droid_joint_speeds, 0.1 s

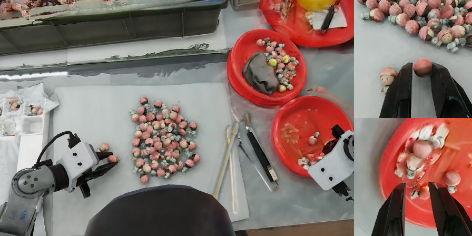R joints 21 -82 -15 -4 -22 -30 62, 156 -346 39, 6 -6 -100, 89 46 2, 22. L joints -9 61 -11 -16 -27 17 -52, 228 118 26, 25 -77 -59, -95 -32 1, 17. Camera 98 -4 675, 29 -5 -95, -17 -99 0

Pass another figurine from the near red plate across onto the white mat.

[-0.08, 0.00, 0.12, 0.05, -0.06, -0.06, -0.07, 0.73, 0.00, 0.00, 0.00, 0.00, 0.00, 0.00, 0.00, 1.00]
